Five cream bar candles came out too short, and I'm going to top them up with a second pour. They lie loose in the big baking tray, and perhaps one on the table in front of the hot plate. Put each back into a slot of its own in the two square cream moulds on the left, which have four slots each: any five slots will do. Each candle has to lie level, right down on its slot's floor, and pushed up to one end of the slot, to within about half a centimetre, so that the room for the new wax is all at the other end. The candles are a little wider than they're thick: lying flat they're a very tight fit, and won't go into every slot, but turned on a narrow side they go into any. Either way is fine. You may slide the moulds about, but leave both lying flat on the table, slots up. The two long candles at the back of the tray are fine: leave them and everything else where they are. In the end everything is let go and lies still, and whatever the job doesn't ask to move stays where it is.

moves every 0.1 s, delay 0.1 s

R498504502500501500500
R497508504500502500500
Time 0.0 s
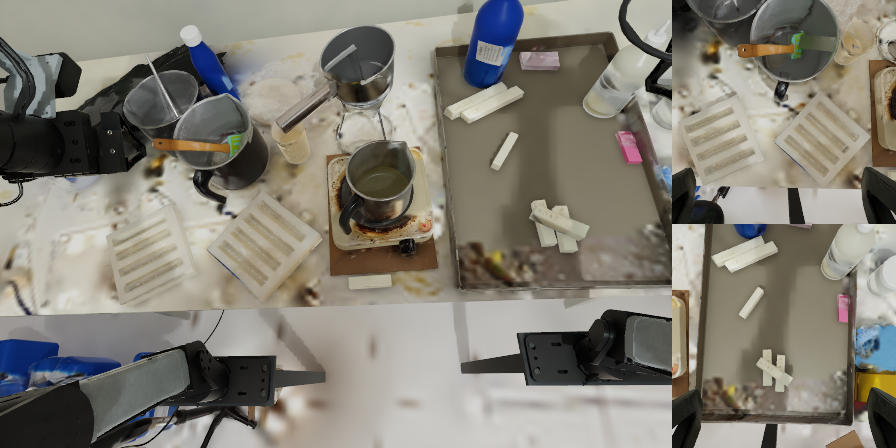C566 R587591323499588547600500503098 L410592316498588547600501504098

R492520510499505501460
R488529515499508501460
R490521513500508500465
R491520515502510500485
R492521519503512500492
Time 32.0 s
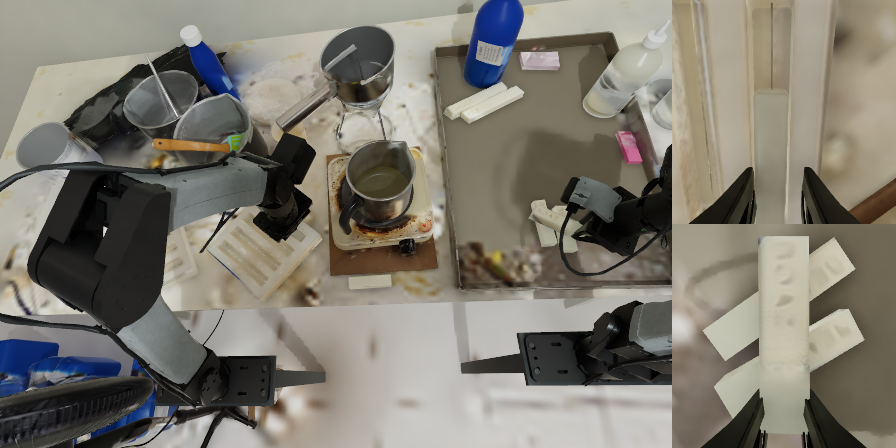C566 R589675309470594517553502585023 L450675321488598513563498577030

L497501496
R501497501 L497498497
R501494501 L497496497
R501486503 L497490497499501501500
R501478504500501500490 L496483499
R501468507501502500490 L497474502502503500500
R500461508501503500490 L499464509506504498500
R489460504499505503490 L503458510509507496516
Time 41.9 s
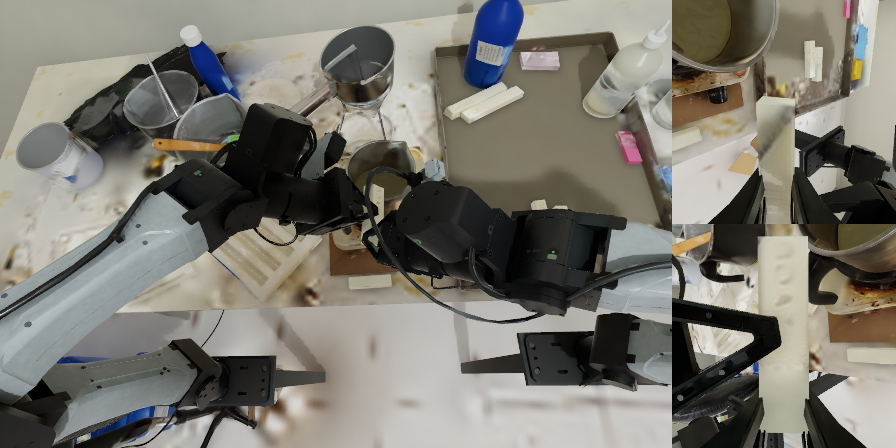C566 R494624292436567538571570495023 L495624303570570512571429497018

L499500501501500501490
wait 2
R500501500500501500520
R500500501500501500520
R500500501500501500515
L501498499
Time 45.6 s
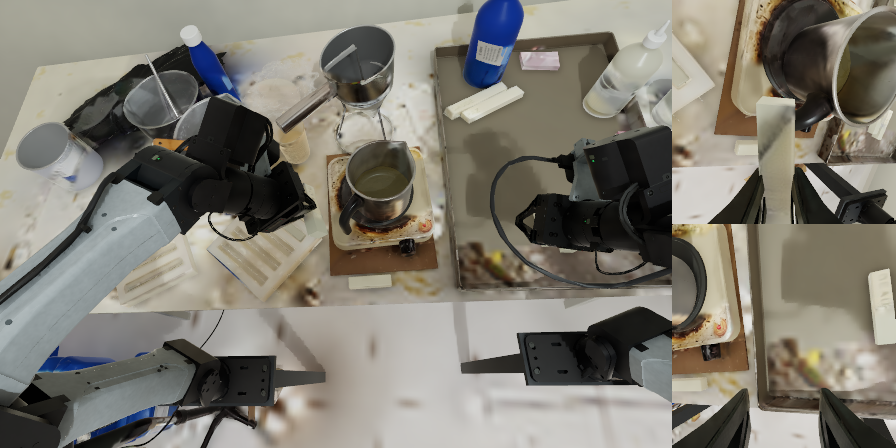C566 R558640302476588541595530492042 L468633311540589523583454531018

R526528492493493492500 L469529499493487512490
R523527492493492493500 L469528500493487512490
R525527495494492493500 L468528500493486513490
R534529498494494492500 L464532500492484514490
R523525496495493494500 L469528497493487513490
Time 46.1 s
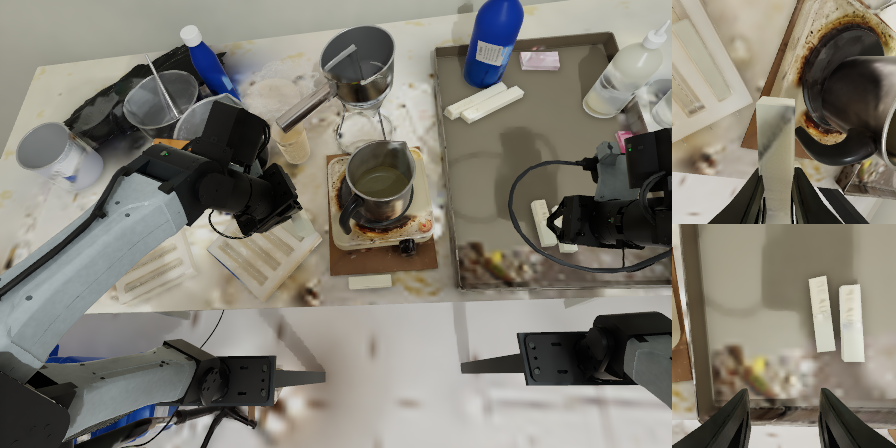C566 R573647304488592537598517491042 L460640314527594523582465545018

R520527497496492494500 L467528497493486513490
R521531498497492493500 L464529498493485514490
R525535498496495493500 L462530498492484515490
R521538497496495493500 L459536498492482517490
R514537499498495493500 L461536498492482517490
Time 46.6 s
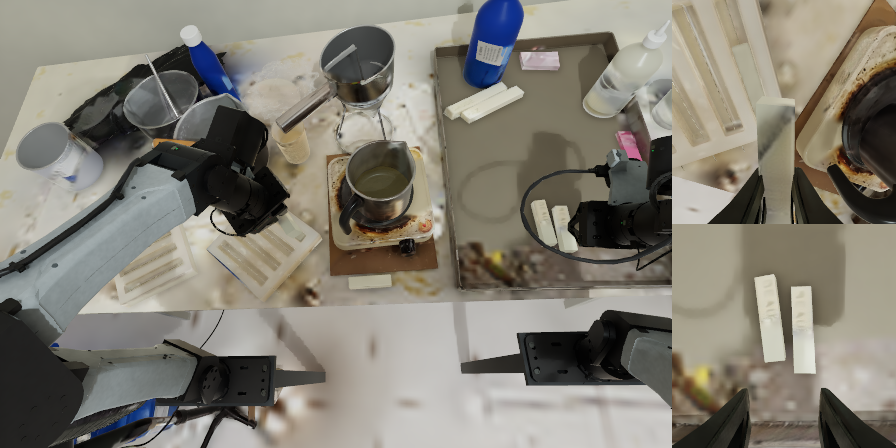C566 R584657305496594534600507493042 L451648316512597519578478559018

R508533498498495495500 L464534498493484515490
R504526497498497497500 L470531497495486514490
R502519498 L475528496496488512490
R499516496 L479526495496489511490
R498517492497499500500 L480524494496490510490
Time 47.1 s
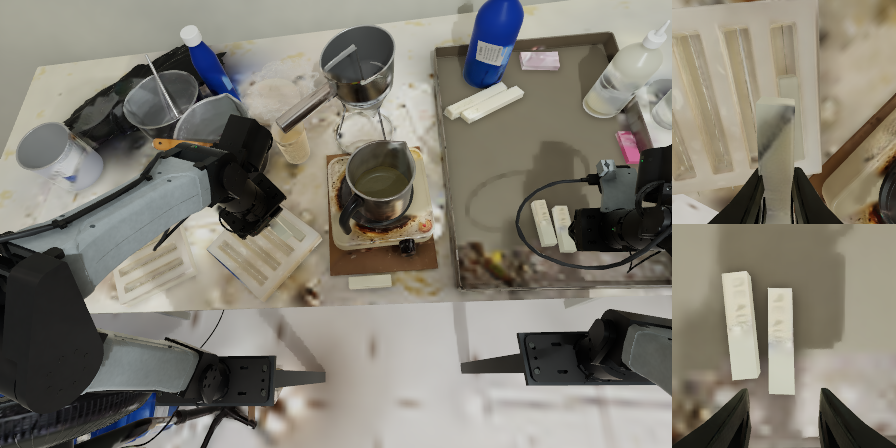C566 R586664307501593536600501497042 L444658317499599515571490570018

R497516490496499501500 L481521493497491510490
R496515489496499501500 L483516492497493508490
R496513489495499502500 L484515491497494508490
R495513488495499502500 L485516490497494508490
R495512487495499503500 L485518489496494508490
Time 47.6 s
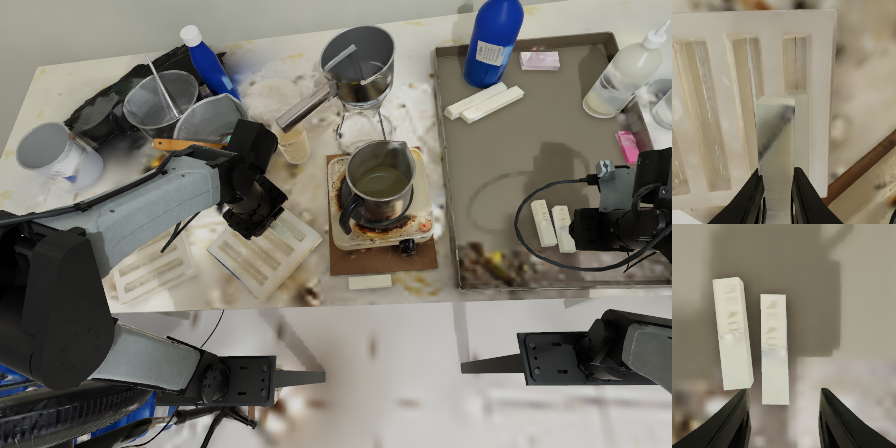C566 R587665307503593537600499496042 L443661318495599514568493573018

R495512487495499503500 L486519488496494508490
R495511488495499503500 L487515488496495507490
R495507492496499502500 L487512488496496507490
R496503496498499502500 L487509489497497507490
R497501497 L487509489497497507490
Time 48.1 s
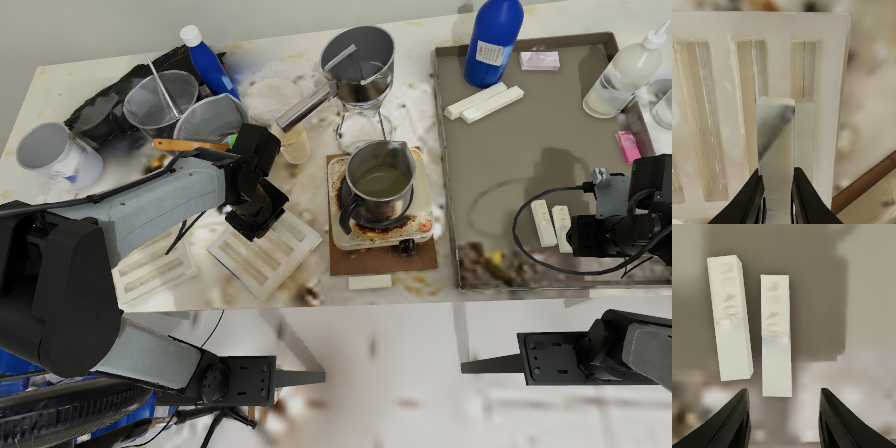C566 R586668305502594534600499497042 L442664318493599513565495576018

R498501498 L487509488497497506490
R498501498 L487509488496497506490
L489508489496498505490
L492504493497499504490
L495502495
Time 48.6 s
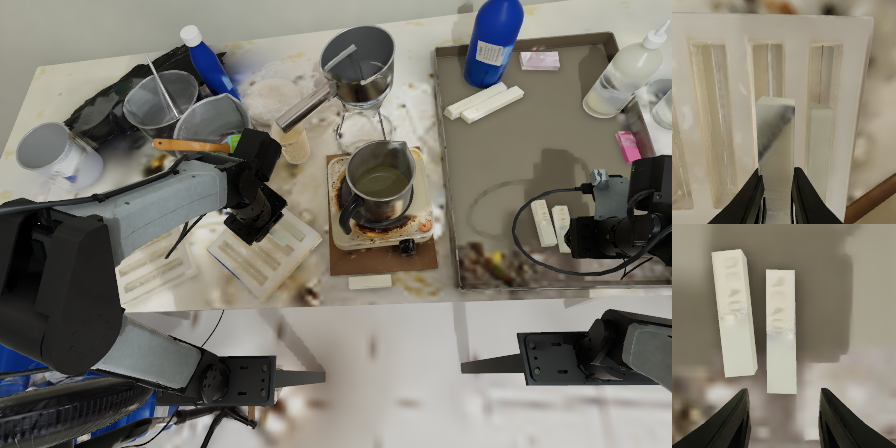C566 R586668304500595533600501497042 L440666317489599511564499577018

L498500497
L499500497
L500500498
hold
hold
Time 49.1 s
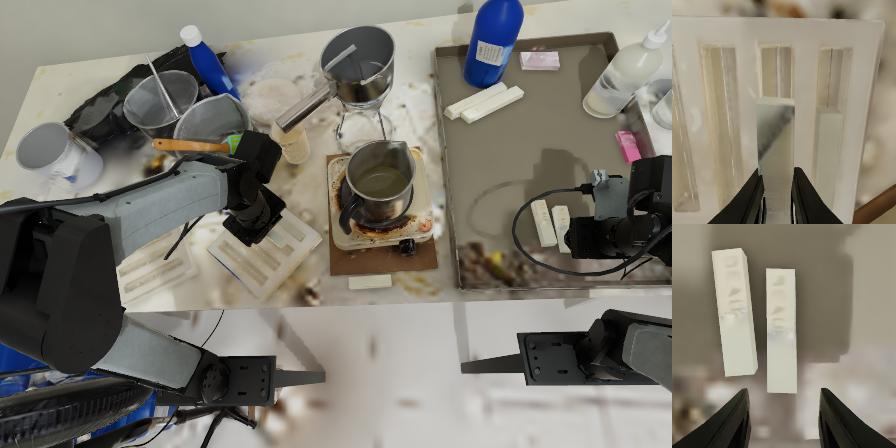C566 R586668304500595533600501497042 L439666316487599511564500577018

hold
hold
hold
hold
R500504501500500500489 L500502501
R500508501500500500489 L500505500
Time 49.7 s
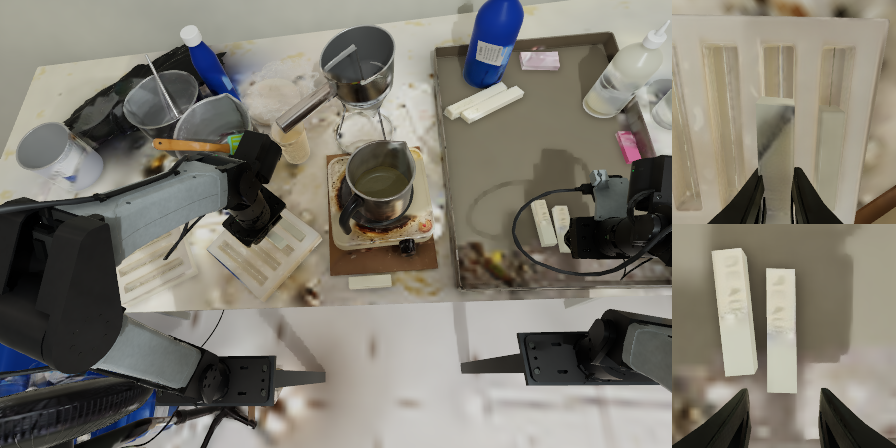C566 R586668304500595533600501497037 L439666316487599510564500577018

R501509502500500500493 L500505501
R501508504 L500507501501499499490
R501507506 L500508502
R501507506 L500510502
R501507505 L500509504
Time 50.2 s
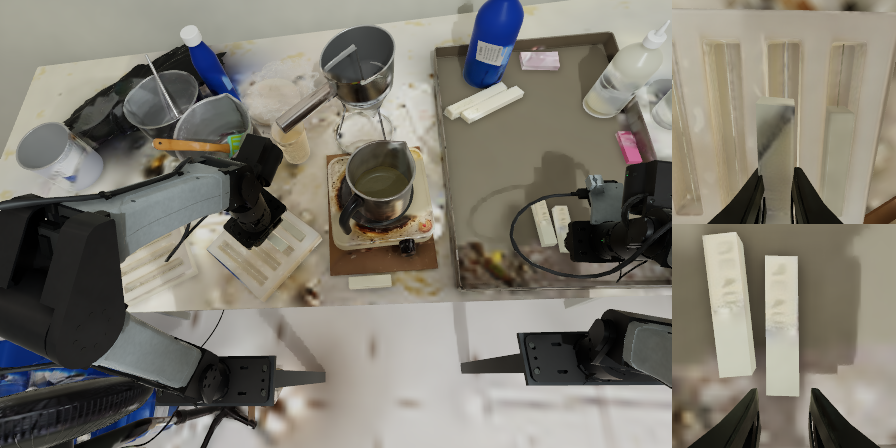C566 R585672303500595531600501497031 L439669315487599509564502577018

R501504506 L501507505
R501501506 L501505505
R501499506 L501503504
R501499504 L500502504
R501500503 L500501503
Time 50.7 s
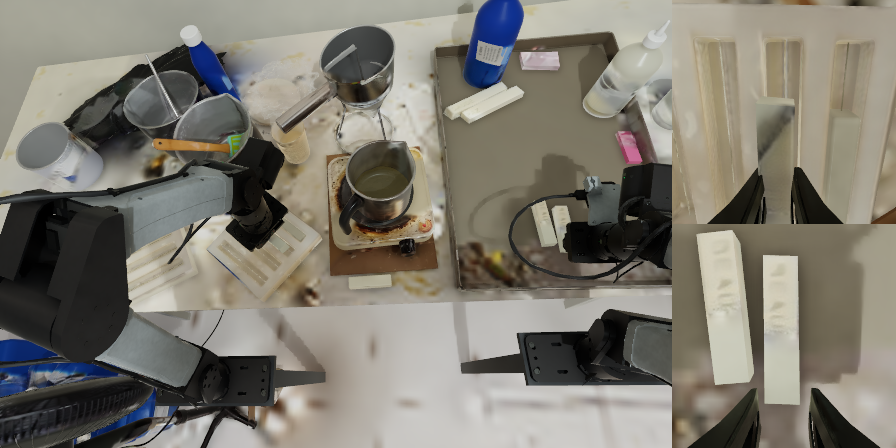C566 R586673304500595532600501497031 L439670315487599509564501577018

R501500503 L500501503
R501500503 L500501502
hold
hold
hold
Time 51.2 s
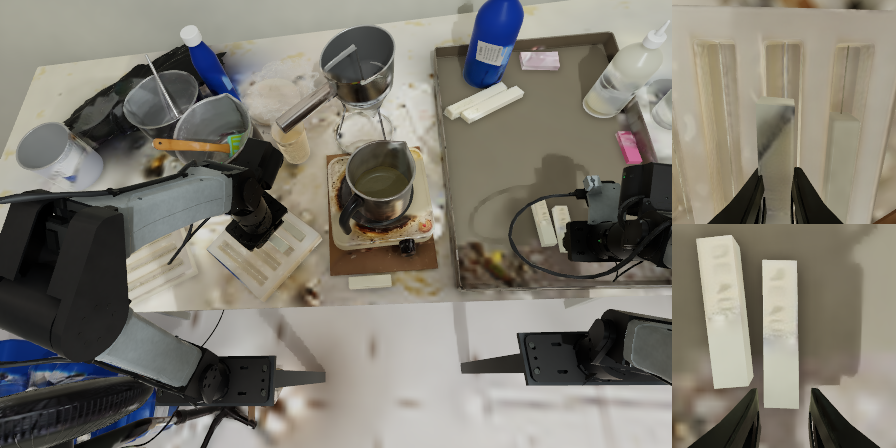C566 R586673304500595532600501497031 L439671315487599510563500577018

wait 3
R500501500 L501502500
R500503500 L501503501
R500506500 L501505501
R500509500 L501507501
R499509499 L501507501
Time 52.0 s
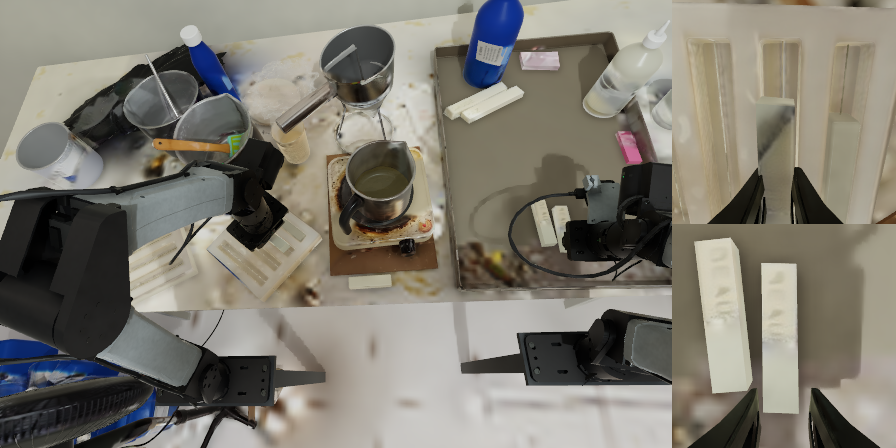C566 R586674305500595532600501497031 L439672316487599510563501577018

R500509500 L501507501
R500508501 L502506501
R500507501 L502505500
R500507500 L503503499
R500506500 L505502498
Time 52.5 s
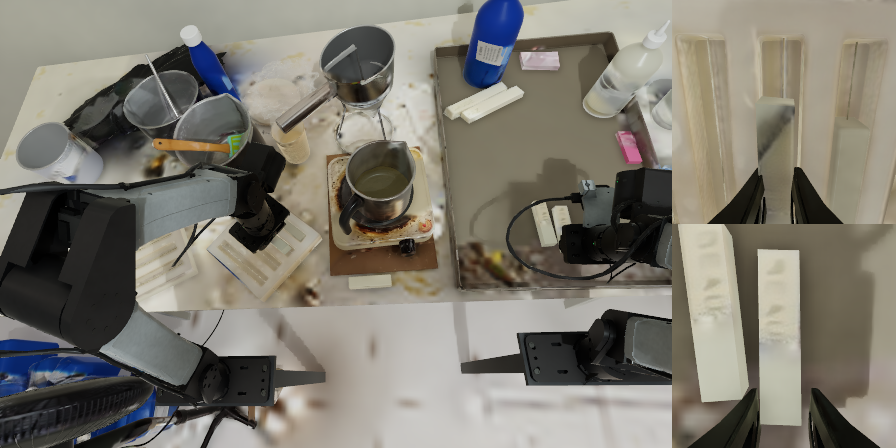C566 R586677305500595532600501497031 L439674315487599510563500578018

R500505500 L507501497
R500503500 L508500495
L507500496
L507499496
R500501498 L506499496
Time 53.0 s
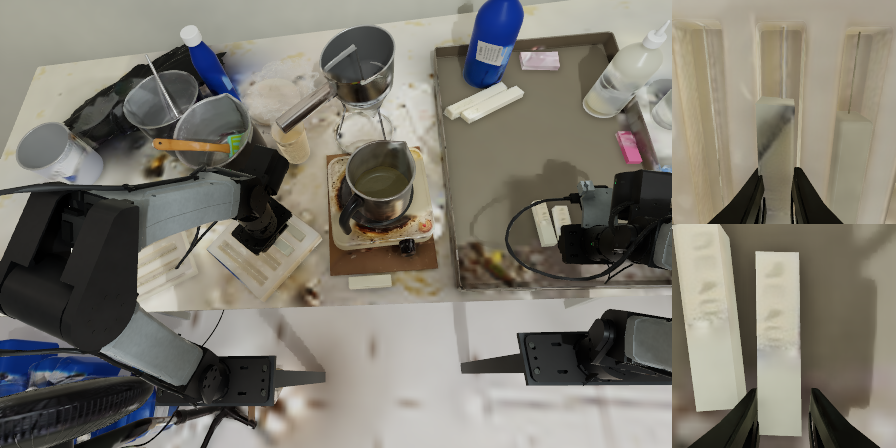C566 R586678305500594533600501497031 L440675315487599510562500578018

R499501497 L506499497
R499502497 L506499497
R499501498 L506499497
L506499497
L506499497
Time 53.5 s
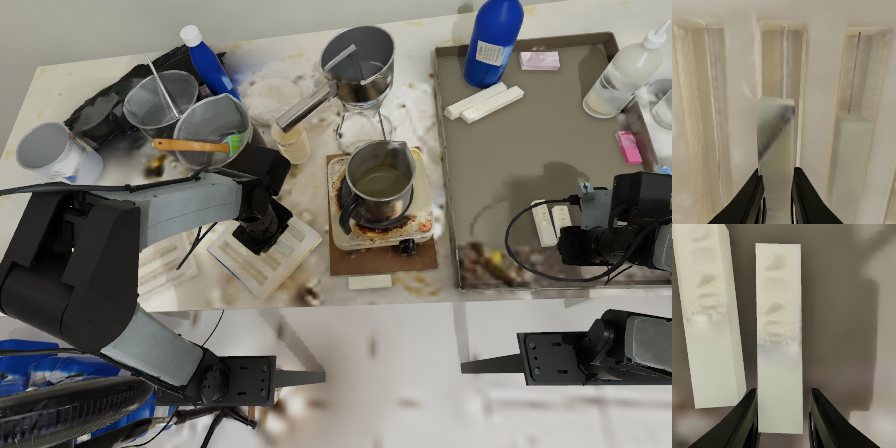C566 R586679304500595532600501497031 L440675315486598511562500578018

L505499497
L504499498
L503499498
L503499498
L502499499
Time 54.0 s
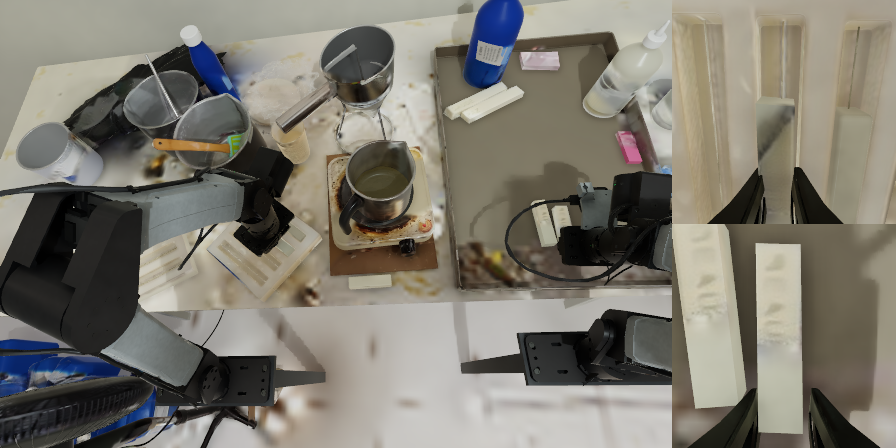C566 R586679304500595532600501497031 L441675314486598511563500578018

hold
hold
hold
R500500500501500500479 L500499500501500500514
R500500500501500500479 L500499501501500501513
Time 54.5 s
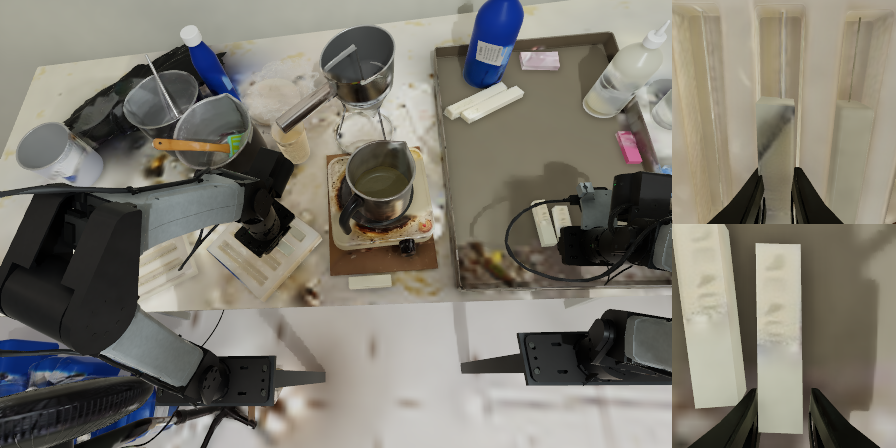C566 R586679304500595532600501497022 L441675314487599510563500578020

R500500500500500500488 L500499502501500501510
R500500500500500500489 L501499505
R501500501500500500489 L501499505
R500500500 L501499505
R500500500 L501499505
L501499505
R501497501 L501497505
R501494501 L502494504
R501485503 L502486504502501499500
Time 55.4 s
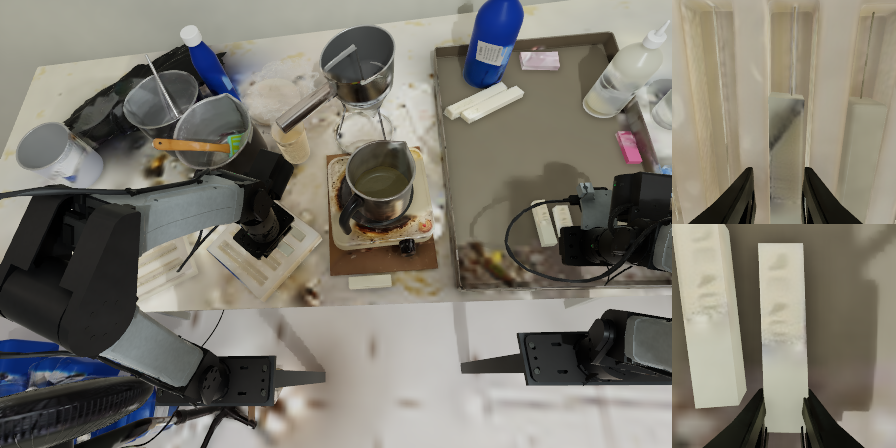C566 R586679304500595532600501497022 L441675312486599509563502578030

R501477506 L502479504
R500469508 L502470503503503497516
R498465507500500502490 L501465498502505497516
R485466499498501505490 L505464491501509495509
R474467494497501508490 L509464488500512494500
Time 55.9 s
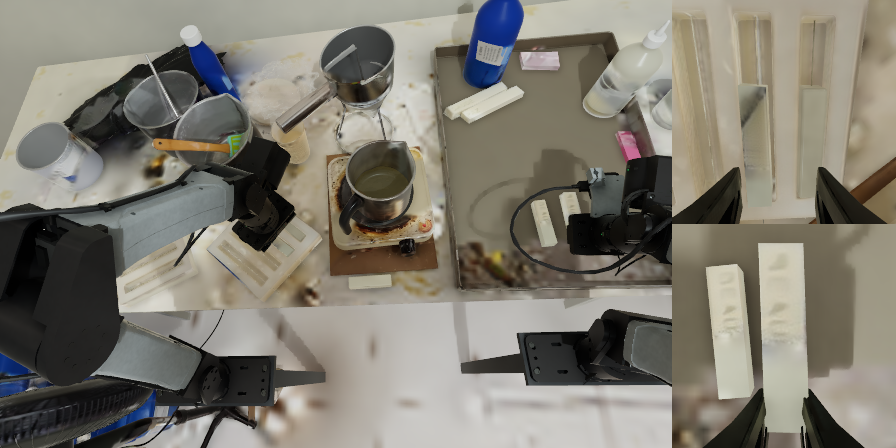C566 R586667308500593536600501498022 L445664316495598517565491575045

R463472489496501511490 L512468487500514493500
R460476486496503513490 L513472487500514493500
R458479486496504513490 L513476487500514493500
R471485490497505510490 L508484490500511496500
R472483492497505510490 L508483492501510496500
